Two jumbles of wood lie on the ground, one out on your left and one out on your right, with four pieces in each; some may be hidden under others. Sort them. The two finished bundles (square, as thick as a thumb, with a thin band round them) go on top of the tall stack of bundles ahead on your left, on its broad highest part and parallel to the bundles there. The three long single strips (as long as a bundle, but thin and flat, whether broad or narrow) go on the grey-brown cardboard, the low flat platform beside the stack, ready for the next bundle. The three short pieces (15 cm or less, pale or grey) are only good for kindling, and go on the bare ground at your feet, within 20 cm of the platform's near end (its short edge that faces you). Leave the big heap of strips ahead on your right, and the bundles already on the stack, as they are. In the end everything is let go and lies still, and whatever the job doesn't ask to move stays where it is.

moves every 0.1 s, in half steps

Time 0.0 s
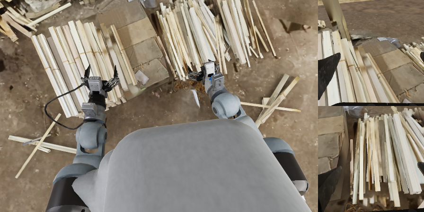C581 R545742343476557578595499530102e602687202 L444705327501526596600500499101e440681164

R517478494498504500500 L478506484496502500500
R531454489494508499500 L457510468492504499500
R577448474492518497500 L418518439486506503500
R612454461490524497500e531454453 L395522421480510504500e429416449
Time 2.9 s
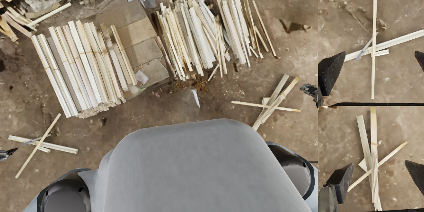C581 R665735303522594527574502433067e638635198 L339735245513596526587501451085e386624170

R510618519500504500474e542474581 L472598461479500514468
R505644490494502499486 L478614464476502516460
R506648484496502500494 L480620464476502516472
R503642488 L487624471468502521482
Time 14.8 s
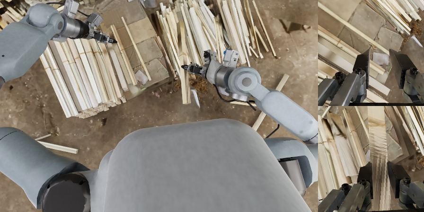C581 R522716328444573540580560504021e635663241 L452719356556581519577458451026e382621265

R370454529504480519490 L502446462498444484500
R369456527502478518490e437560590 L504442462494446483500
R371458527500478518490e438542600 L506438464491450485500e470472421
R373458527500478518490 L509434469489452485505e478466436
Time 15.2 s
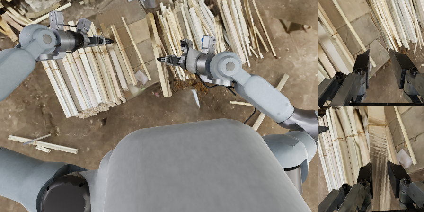C581 R497707333430564531570569516021e622676257 L450707350553576537584447488027e373618247

R369458525498480518490 L507430471487454487505
R377460526499484514490e426516597 L513424475489458485515
R385464525499486510490e434498598 L518416480492458483512
R412472519499490506490 L525420492497462486519
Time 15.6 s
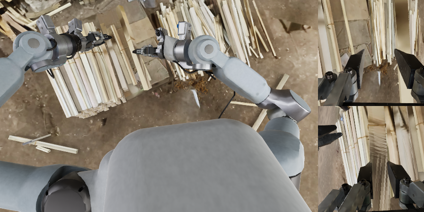C581 R475701337422558522562575522021e609680273 L451695347547575546578440518040e371615236

R432478513499494506490 L530426499503468490513
R467492507e487488533 L524458498503484494508
R490498503e504484520 L514484497
hold
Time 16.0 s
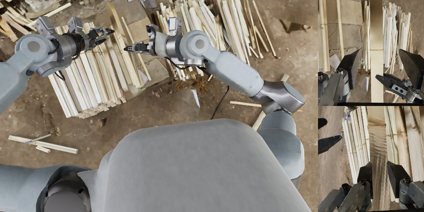C581 R467698338420556520560577523021e604679280 L455686347544572553572436528052e370614234

hold
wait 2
L514520505
L527540511
L537558510
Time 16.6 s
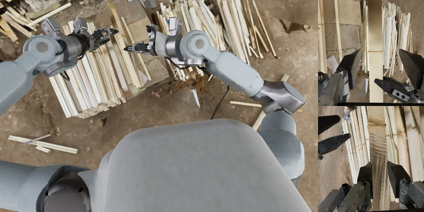C581 R467698338420556520560577523021e604679280 L459690349544572554571436527052e371614238

L539560512
L531546507
L520534504
L508518505500500500460
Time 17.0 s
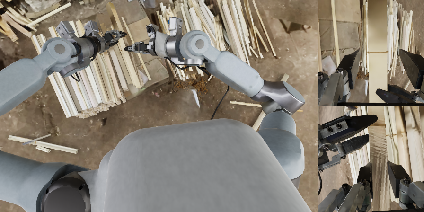C581 R467698338420556520560577523021e604679280 L465697350544572554572436527047e373615246

L502510500500500500460
L498504500500500502460
L500500500500500500477
L500500500500500500480
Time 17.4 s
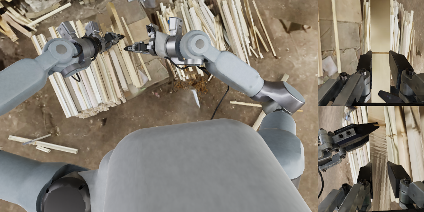C581 R467698338420556520560577523021e604679280 L464698351544572554572436528020e373616246

L500500500500500500481
L500500500500500500481
hold
R498500498500498500535
R498500498500498500535
R500502500500500500530e511484513
R500502500500500500512e511484511
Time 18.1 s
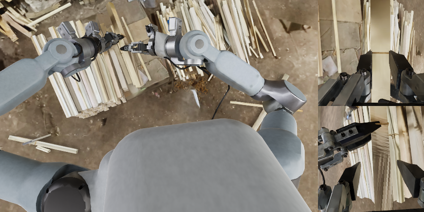C581 R466698338419556519559577524054e605677281 L464698351544572554572436528020e373616246

R525484511
R543464516
R586468521503512494500 L472508497499500508490
R616482510505522490500e598434464 L444518494497500514490
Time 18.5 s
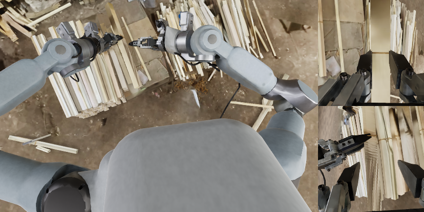C581 R479693341422558524562575521055e614672278 L461699350542574553574439528020e373615245

R628518487505528486500e609432435 L400530494493496531490
R626542470503528486500 L370538495491496545490
R619560456501530486500 L362538494491496553490
R619564460502536484500 L358542492490494557490
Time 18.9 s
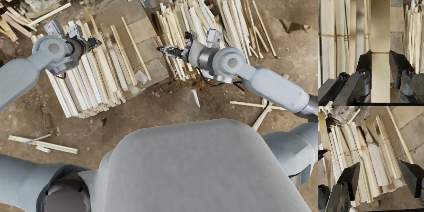C581 R502700339434564540572569510055e631661265 L439707348518585549587463532021e372614243

R613566453498538482496 L368554491490496555490
R617568455498538482500 L376568492489498551490
R617568455496540481495e532460441 L416580492491498533490
R617572453492542479500e521474452 L456584494494498518490
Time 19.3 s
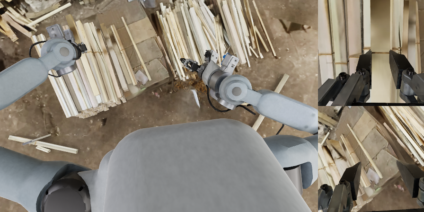C581 R530715332462572558581557483051e640651251 L415721347486589544594498535021e374614250

R617570455492544479500 L482566494497498508490
R619568458492546479500 L492544495
R617572453488546481500 L496520500500500502520
R615570457488546483500 L498508500500500502520
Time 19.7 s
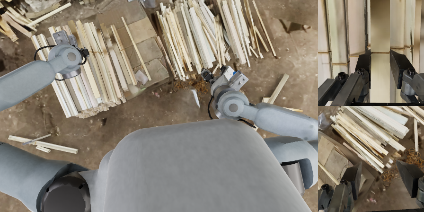C581 R555728324493579561577543453050e642650245 L414729346484589543594500535029e375616253

R618570462486548482495 L498502500500500500517
R620572462484550482495e487536471 L498502500500500500505
R620568464484548482495e485538464 L496502500
R622570464483548484500 L496502500
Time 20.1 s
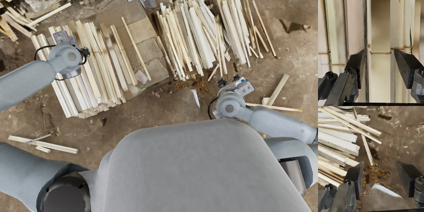C581 R579742316523584548561527425044e639656240 L414729346484589543594500535040e375616254

R624568468483548486500
R624566468483548488500
R626564470483546490500e485526466
R628566471483544490500e482534460
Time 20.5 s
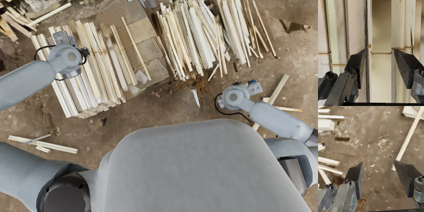C581 R603756309541587526534512407044e637660236 L414729346484589543594500535040e375616254

R630568465481544492500
R630566467482542494500
R630566471484538494494e483524484
R628570471484536494494e478534484
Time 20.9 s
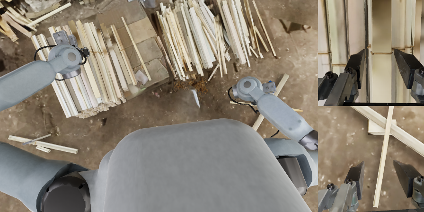C581 R627770302548588502508498400041e634665232 L414729346484589543594500535040e375616254

R614580469486534497495
R607584479490530497500
R569578489492520497500
R539568496496514498500
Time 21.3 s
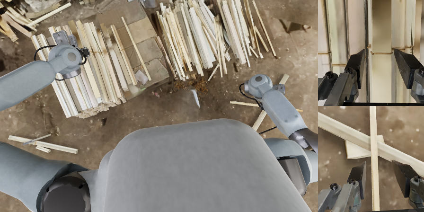C581 R644786297548587487490490401038e629673233 L414729346484589543594500535040e375616254

R512538505
R508512505
R503498510
R501498508
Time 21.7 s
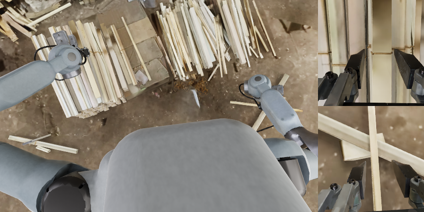C581 R645789297547587485488489401038e626676234 L414729346484589543594500535040e375616254

R501498508
R501498508
R501498508
R504498504
hold
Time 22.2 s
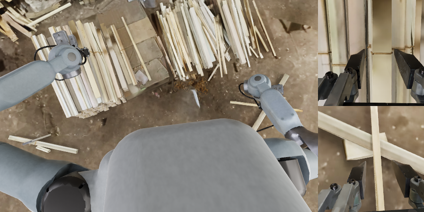C581 R645789298548587486488490401038e626675234 L414729346484589543594500535040e375616253

hold
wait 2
R494510499504500500500 L500470500
R488518499506500501500 L500440500
R486526495 L474402501500508498500
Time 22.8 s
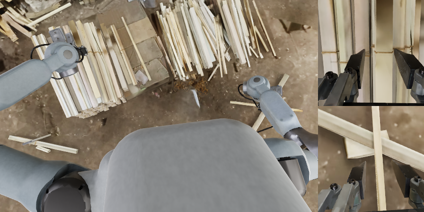C581 R644791298548587488488493401038e626676234 L412722345484589542594501534040e374614249

R492526495 L448384497498516498500
R498526496 L412384495500518500500
R498524498 L404392496500522500500
R498516500500500500463 L386404493500522502500
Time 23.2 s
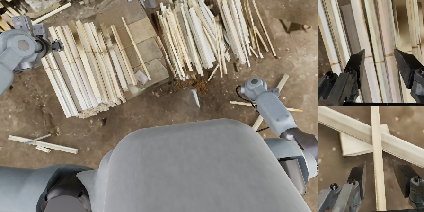C581 R643795297548587488488493401032e624679234 L397702343491591541598501520040e370609231

R498508500500500502463e489512493 L382406494500522504500
R498504502500500502474e491510491 L360410472499528508500e547294469
R498502498500500500490 L316398455499530512500e552312447
R498502496500500500490 L281414420500530516500e541364412
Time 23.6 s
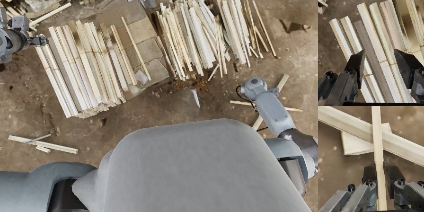C581 R644796298548587489489493401011e623680233 L384692343497590544600503501040e374590227

R498502496500500500490 L270438390502528518500e534406399
R496474498 L308496368504530517500e525442408
R496446498 L357544367505530515500e517470429
R502404504 L410582376503526510500
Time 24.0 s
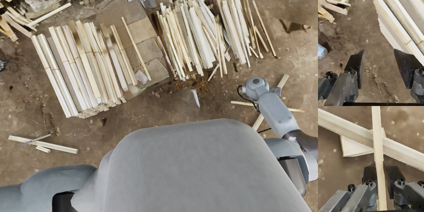C581 R643789296547587488488493401011e626676231 L352693322498587549596515478040e378580214

R501380506 L438590393507526511500
R499396510e538450484 L454600397505530509500
R495422508e525464488 L464606398503530506500
R496462500 L466608402499530506500
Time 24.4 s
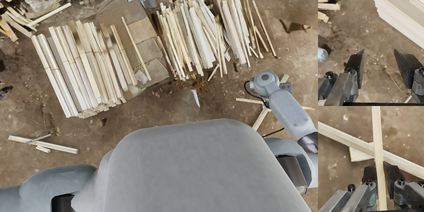C581 R643771297547587488488493401011e633667229 L344713303504585553588522457040e376585211

R500484504 L468612400495530506500
L468610402489530507500
L468608402485532507500
L467606408479532506496
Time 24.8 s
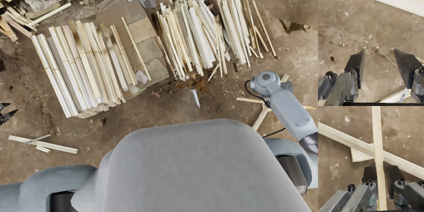C581 R643770297547587489488493401011e633666229 L340736283514589543573520435039e372598213

Re509488509 L463606408475530510500
Re509488509 L464600416475530512500
R504498504 L466602416473528511500
L468604420473526511500
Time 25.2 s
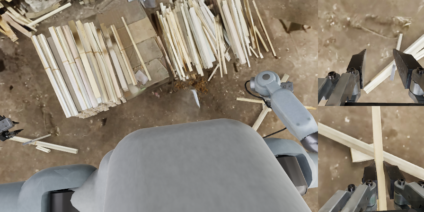C581 R643770297548587489488493401011e634665229 L334758262514597519554509416036e370617211

L467604424475524514500
L470606439481520512500
L475608445487516511500
L483592470493510507500
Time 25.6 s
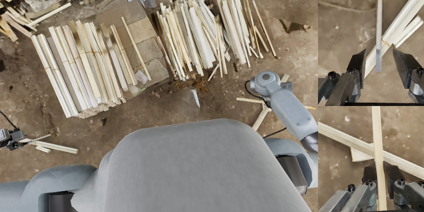C581 R643770297547587489489493401011e634665230 L330780248508600504540500408036e372637211

L487572489498506504500
Re507490509 L489534505
Re507490507 L490508503
L491496505
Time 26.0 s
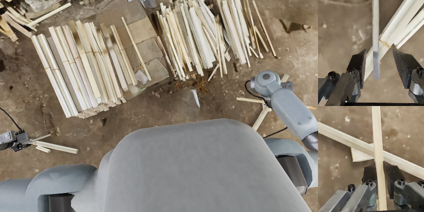C581 R643770297547587489489494401011e635664230 L329788247507600503538500408036e375646212

L497496506
L497496506
L497498506
L500500504
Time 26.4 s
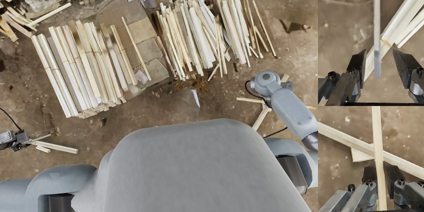C581 R643770297547587489489493401011e635664230 L328787247507600503538500408036e375646212

hold
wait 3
L496518500
L492536499502498498500
L492540495
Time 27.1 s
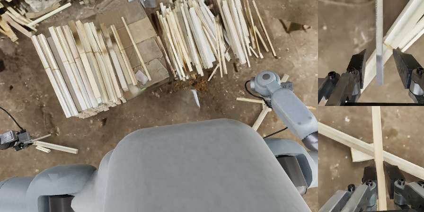C581 R643770297547587489489493401011e635664231 L329791248508600504538501408036e376651214

L485534492
L486518495498500500464
L492508497500500500464
L492498497500498502476
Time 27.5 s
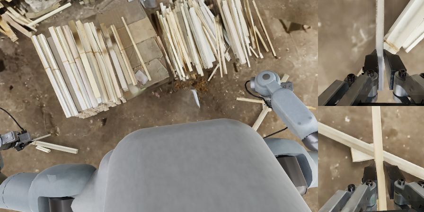C581 R643770297547587489489493401011e635664231 L327795248508600504539501408009e379657217

L496500496498500500492
L500500496498500500492
L498500498500500500492
L502470498
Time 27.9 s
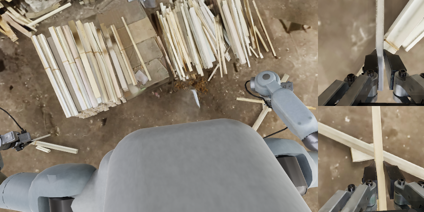C581 R643770297547587489489493401011e635664231 L327795247508600504539500408009e378655217

L500440498
L500404498
L510388499
L512404499
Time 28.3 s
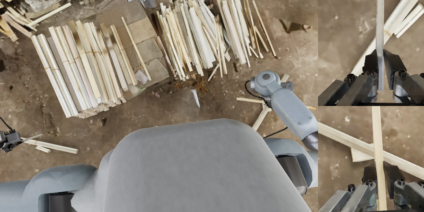C581 R643770297547587489489493401011e635664231 L325775247507600504540501408009e372636211

L514430499
L514470497
L505490494
L506502497
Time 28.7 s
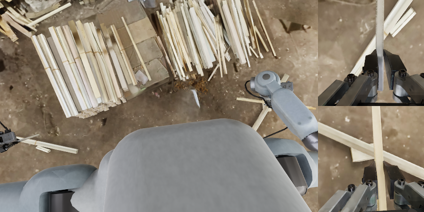C581 R643770297547587489489493401011e635663231 L326769247508600504539500408009e370627210

L504502498
hold
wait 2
R485476507502494500490 L526502497500496500492
R472454515504486500490 L553502493500494500492
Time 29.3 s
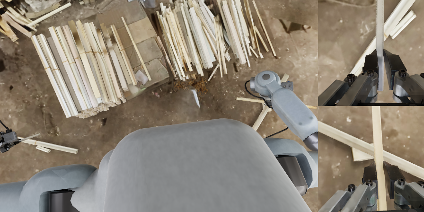C581 R642767298548587491491494401011e636662231 L329769248507600505541501409009e370624210

R428452539510472501490 L604506484500490496492
R394460556514462501490 L637510482501484494492
R365476561516454506490 L657512474499482490492
R361486564518450506490 L661512474499480490492
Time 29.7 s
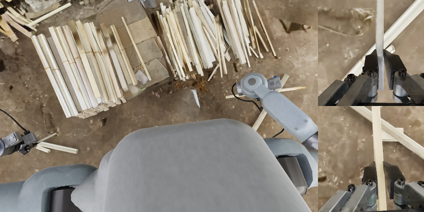C581 R623760310547587513518505402011e636662232 L352770245509599508553502415009e370613212

R359494564516446506490e474542501 L659510478501478492492
R361496564513444507490e474542503 L663508482503476490492
R363496565509446509490 L662508486503474490492
R367494565507446507490 L658508492503472490492
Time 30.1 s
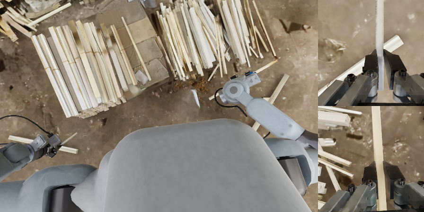C581 R596759324534587537554514417011e632669235 L382772243510599512569502428009e370610213

R365492567506444505490 L659510500505470490492
R365492565504444504490 L656512506505470490492
R367492567502446502490 L657512514505470490492
R373492568500448500490 L654512524507470493492
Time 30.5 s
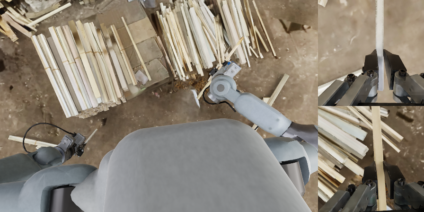C581 R570758336515586548582516445011e626675244 L410775245510598519584502445009e370620211

R370492569498450498490 L653512535507470493492
R372490572496450496490e437546568 L648514543507468493492
R370490571497452494490e428544573 L638514562509468495492
R374490572499454492490 L636516572509470495492e551642455
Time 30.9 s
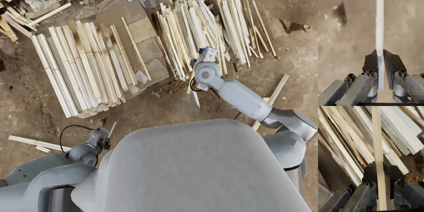C581 R544756350501588548597512477011e614683258 L439779254508597525594501466009e375643205

R372494572499454490490 L628516585509472495492e568650459
R374496572499456490490 L618520586509470495492
R372500572501458490490 L612524590508472497492
R376506572501460490490 L610528589508474499492
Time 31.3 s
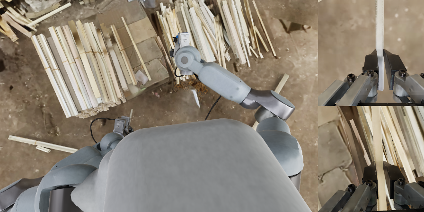C581 R521756362493588547600506505011e600686273 L460782268505595530599500483009e390669199

R377520568501462492490e419472602 L604542587506478499492
R381528568501464492490e419460602 L598556580504480500492e608604549
R399552562501468492490 L557570552502486502492e574566548
R408574557501470494490 L527576527502494500492
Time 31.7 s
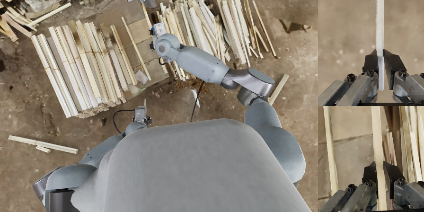C581 R493763376482588544594502534011e582680293 L481794283502594534600499497009e411690206

R455590532501480494490 L497564506
R491586513500490496490e463480530 L496542502
R510566503e482480522 L496520504500498502518
R508540505 L498508504502498502518
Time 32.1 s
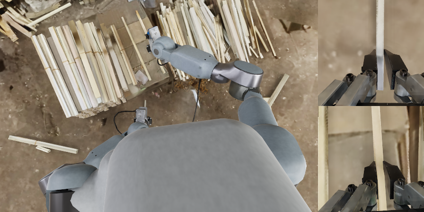C581 R490778379480588543591501540011e573677298 L480801283500594534600500498017e413692208

R498516502500498498516 L500502504502500500515
R496506498500498500516 Le491498513
R496500498500500500514e499488512 Le493498513
R496500500500500500505e499488512 L495500506
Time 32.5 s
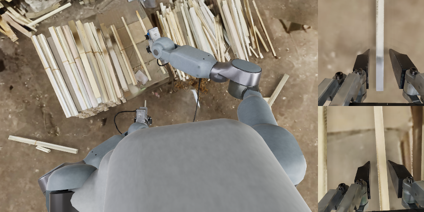C581 R489779379480588542591501541026e572676299 L480801283501594535600500498026e413692209

hold
hold
R498502496
R498502496
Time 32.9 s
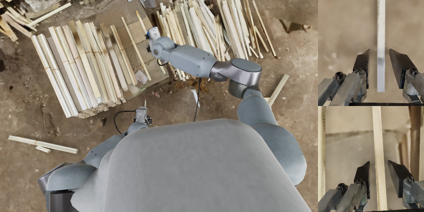C581 R490779379481588543591500541026e572676300 L480801284500594535600500498026e413692209

hold
hold
hold
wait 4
R500470500 L500470500
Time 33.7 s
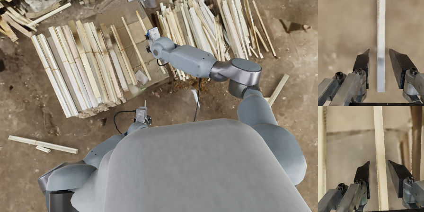C581 R489779378481588542591500541026e574675300 L480801283500594535600501498026e411691209

R500440500 L500442500
R539420490502506500500 L474420479496512500500
R577420472502510500500e605468492 L444414454492522499500
R613450453500512500500e625468478 L412430437490528501500
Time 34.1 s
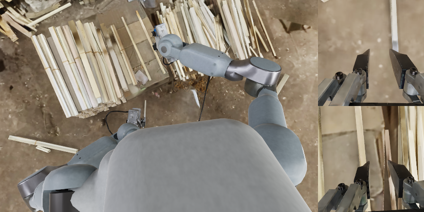C581 R501765375484588544594500535026e588671298 L470787277503595530599501488026e399681207

R616468445500510500500 L411446427488532499500e385380507
R625486440500514500505 L396464419488536503500e394368515
R625492440500516502505 L393470421487538505500
R627492440498518502506 L393474421485540507500
